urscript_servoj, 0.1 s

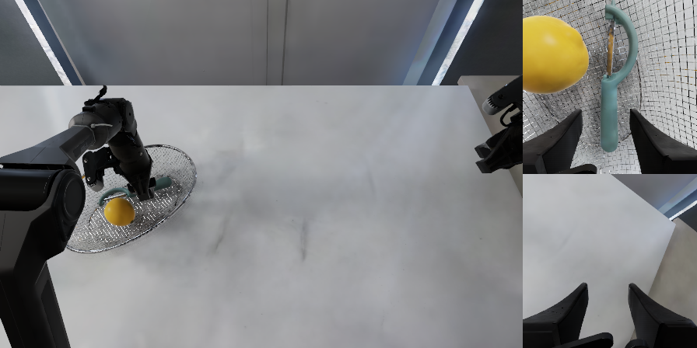R joints -14 85 -73 16 53 -57, 375 -357 245, 55 5 -83, 47 -84 26, 46. L joints -3 122 -87 -3 59 -114, 414 297 44, -1 1 -100, 93 37 0, 53. Camera -22 32 714, 57 1 -82, 1 -100 0
servoj([-0.2527, 1.4829, -1.2680, 0.2873, 0.9274, -0.9870]) # right
rq_move(138) # right
servoj([-0.0554, 2.1282, -1.5205, -0.0481, 1.0324, -1.9902]) # left
rq_move(118) # left

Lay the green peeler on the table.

rq_move(137) # right
servoj([-0.0584, 2.1514, -1.5027, -0.0506, 0.9802, -1.9923]) # left
rq_move(117) # left
